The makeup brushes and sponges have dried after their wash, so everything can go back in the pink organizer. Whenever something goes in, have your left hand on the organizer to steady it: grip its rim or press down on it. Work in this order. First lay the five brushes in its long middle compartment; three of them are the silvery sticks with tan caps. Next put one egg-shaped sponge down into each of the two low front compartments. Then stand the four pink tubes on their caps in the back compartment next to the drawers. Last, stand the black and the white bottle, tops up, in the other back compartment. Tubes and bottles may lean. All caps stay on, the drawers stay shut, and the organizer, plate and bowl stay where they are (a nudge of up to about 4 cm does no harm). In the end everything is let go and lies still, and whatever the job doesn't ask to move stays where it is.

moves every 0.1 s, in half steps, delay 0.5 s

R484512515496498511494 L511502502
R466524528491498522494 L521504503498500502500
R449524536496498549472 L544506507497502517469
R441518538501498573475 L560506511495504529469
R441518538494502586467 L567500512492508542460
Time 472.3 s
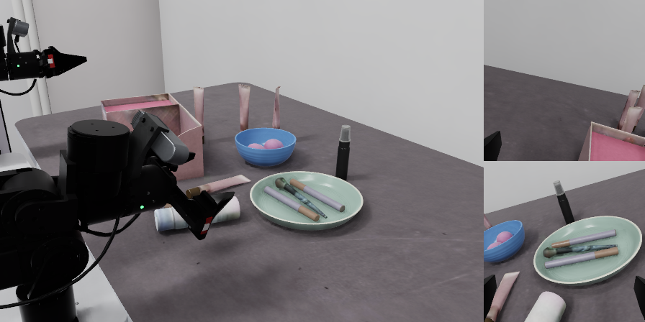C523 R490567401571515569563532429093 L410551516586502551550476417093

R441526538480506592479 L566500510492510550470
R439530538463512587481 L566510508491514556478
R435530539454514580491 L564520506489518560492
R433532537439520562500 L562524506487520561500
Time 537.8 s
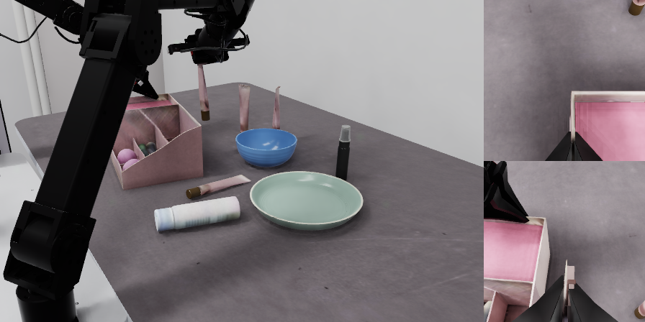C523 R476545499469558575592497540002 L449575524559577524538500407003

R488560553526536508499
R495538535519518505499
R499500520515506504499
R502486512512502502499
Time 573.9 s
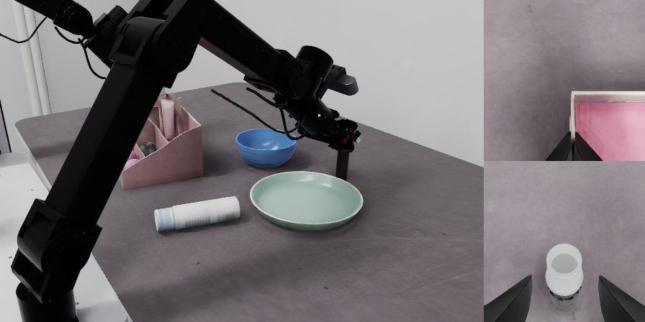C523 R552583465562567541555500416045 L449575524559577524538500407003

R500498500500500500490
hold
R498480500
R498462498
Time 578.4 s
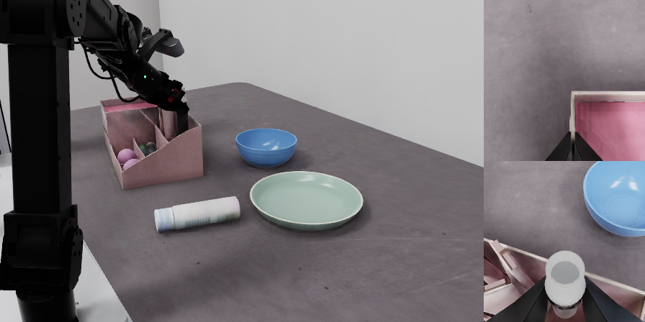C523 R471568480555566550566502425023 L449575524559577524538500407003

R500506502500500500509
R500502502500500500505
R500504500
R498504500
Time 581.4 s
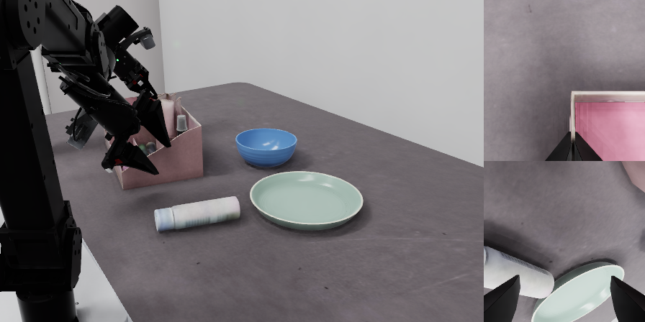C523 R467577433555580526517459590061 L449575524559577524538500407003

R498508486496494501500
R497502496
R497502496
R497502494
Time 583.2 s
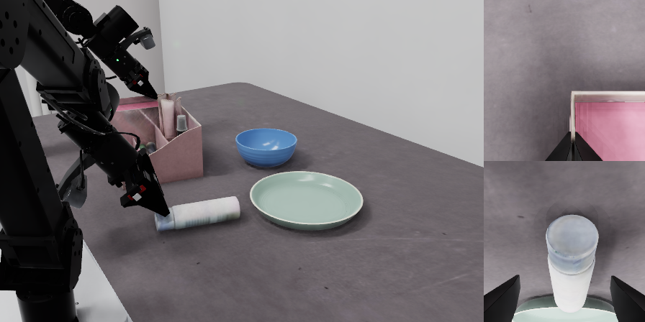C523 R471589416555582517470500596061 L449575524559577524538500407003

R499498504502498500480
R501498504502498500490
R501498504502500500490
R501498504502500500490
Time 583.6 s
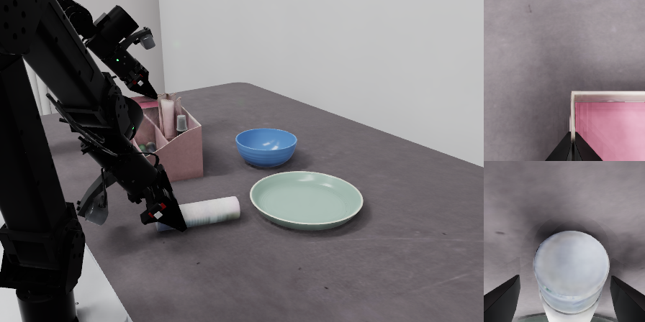C523 R476597418554582517470500595055 L449575524559577524538500407003

R501498504
R501498504
hold
hold
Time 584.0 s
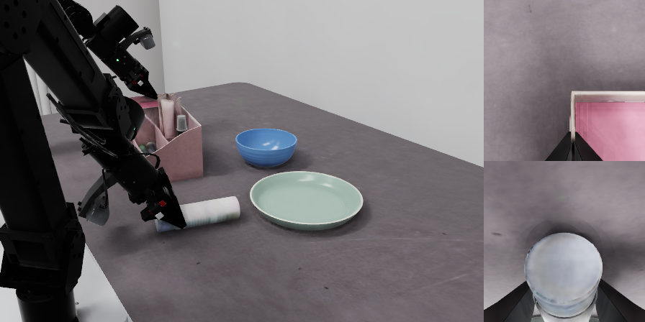C523 R476597418554582518469500595039 L449575524559577524538500407003

hold
hold
R502478500
R502458500
R501414506505506503490
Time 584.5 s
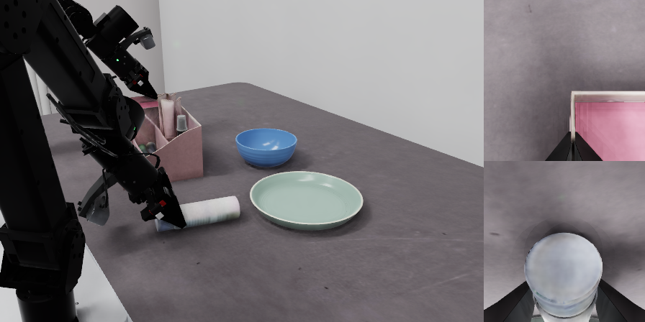C523 R476597419554582518469499595039 L449575524559577524538500407003

R498384511509512507490
R496382527536536525490
R494398535558556543490
R489416546570566556490
R490426552575570561490
R487434559574570567490
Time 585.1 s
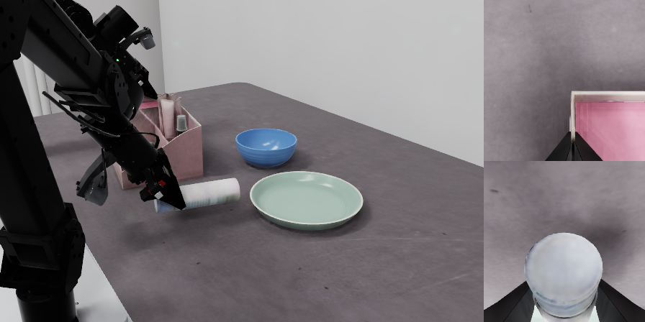C523 R476585421553582520470496595039 L449575524559577524538500407003

R488432567572568572490
R488432579571566576490
R487434585570562580490
R486438591566558587490
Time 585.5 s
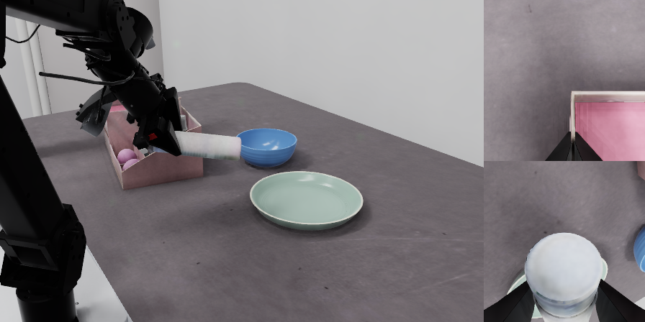C523 R475566429541584535508458591039 L449575524559577524538500407003

R487440597565554591490
R486454616557546590490
R485464632552540587490
R487478611537524557490
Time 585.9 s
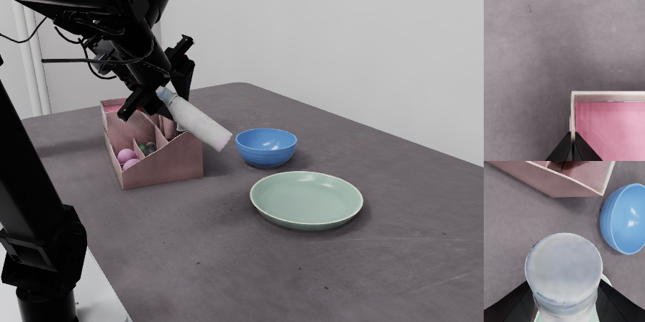C523 R474555441525579556563443553039 L449575524559577524538500407003

R489482585523512531490
R495480547514504512490
R498480523509502505490
R500482510506500501490
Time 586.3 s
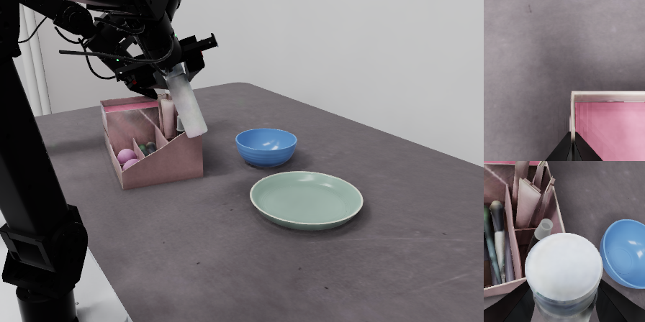C523 R472548456510566574594470514039 L449575524559577524538500407003

R499486508506500501490
R499488506
R499488506
R499490506
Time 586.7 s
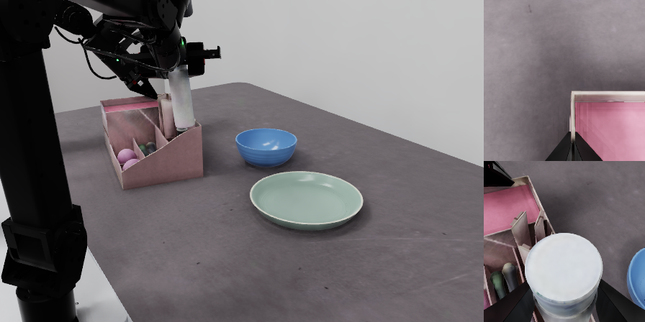C523 R470548472503558582600495500039 L449575524559577524538500407003

R499492504
R499494504
hold
hold
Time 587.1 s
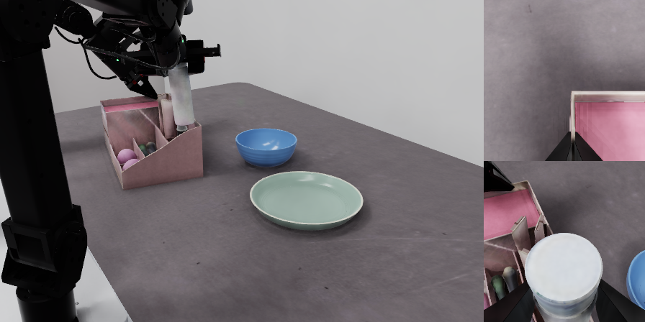C523 R470547472504557582600495499039 L449575524559577524538500407003

hold
hold
R500518500
R500536500
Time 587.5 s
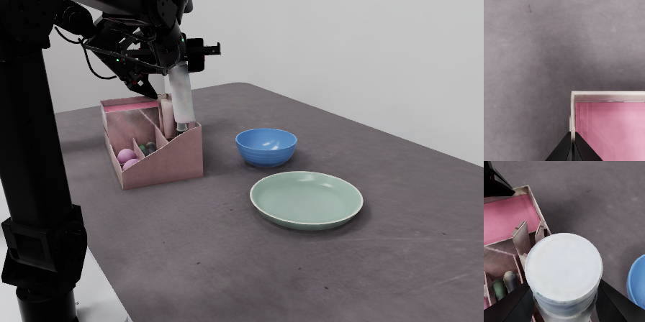C523 R470546473503555583600495499039 L449575524559577524538500407003

R498562498
R497578496
R498582498
R498578500
R500562502
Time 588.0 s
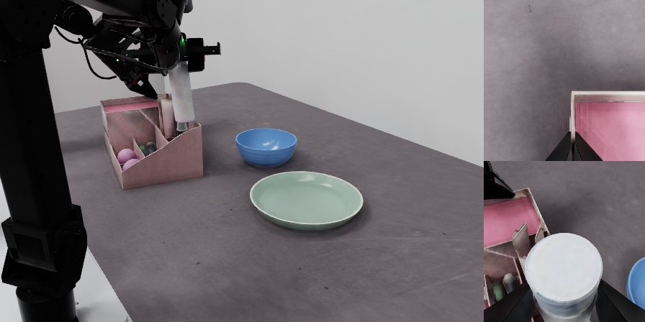C523 R470547473503555584600495499039 L449575524559577524538500407003

R500550502
R502536502
R500530500
R500516498500500500514
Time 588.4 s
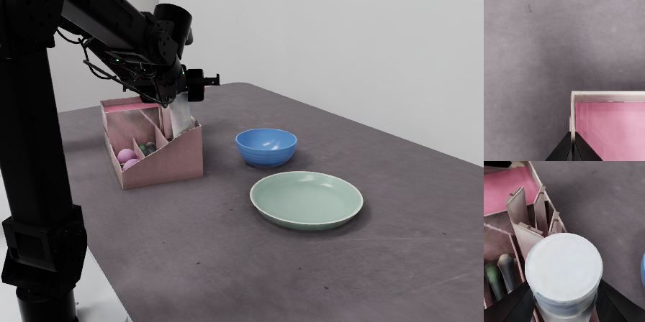C523 R470562472503556583600496499039 L449575524559577524538500407003

R500506498500500500509
R499504496500500500505
R501510494
R499510494
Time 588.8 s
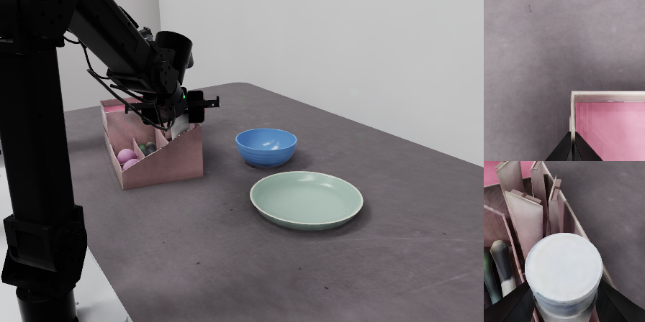C523 R470571473503555583600495499039 L449575524559577524538500407003

R499512492
R501512492
R501510494
R499506496
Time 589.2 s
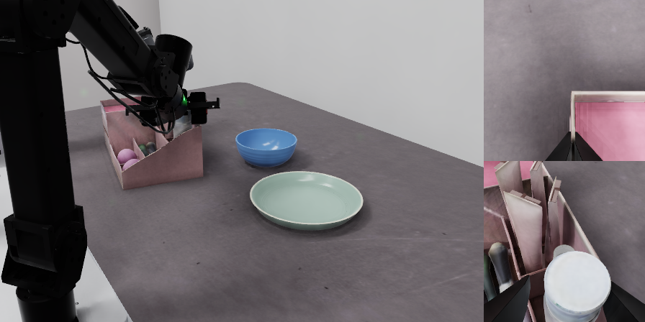C523 R470571474503553585600495500048 L449575524559577524538500407003

R500504498
hold
hold
R500492486 L500500500500500500524
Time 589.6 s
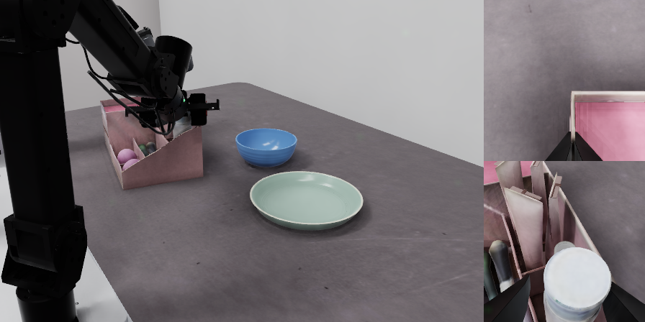C523 R470571473503554584600495500047 L449575524559577524538500407003

R500484472 L500500500500500500524
R499460443 L496476499502500498516
R498442421 L487456496
R496430413 L468416487
R494434412 L453384483
R493454432 L457400485
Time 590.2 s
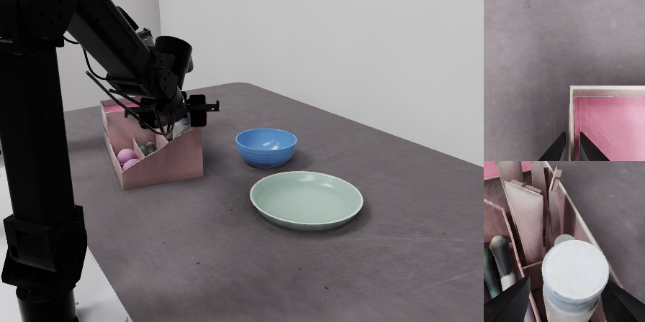C523 R470571471503555584600495499047 L449576523558578523538500407016

R495472454 L466432489
R497488478 L481470497
R499490494 L496480503
R500490502 L505486507
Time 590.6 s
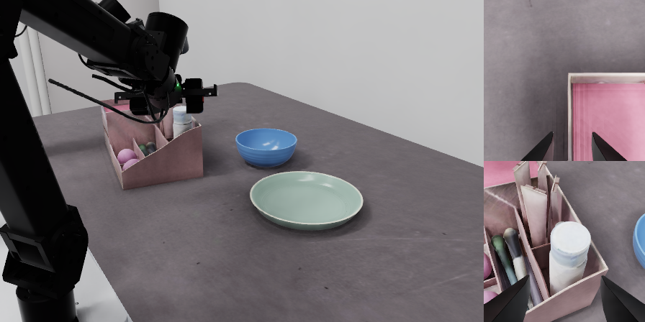C523 R470561459504553584600495498047 L445570521557579522537499407025

R501490504 L507484507503500495500
R501490504 L507484507505500495500
R503490504 L508484509505498495500
R500492502 L505488507503498495500
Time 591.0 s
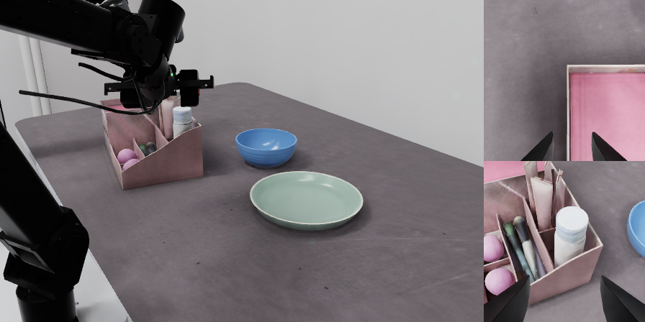C523 R468555448503555583600496499047 L437556518557579522537499407025

R500494502 L505490505
R500496502 L503494504
hold
hold
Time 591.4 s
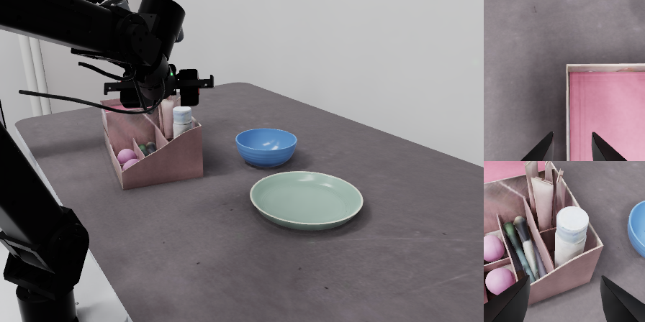C523 R468554448503555583600496499047 L438556518557579522537499407025

hold
hold
hold
hold
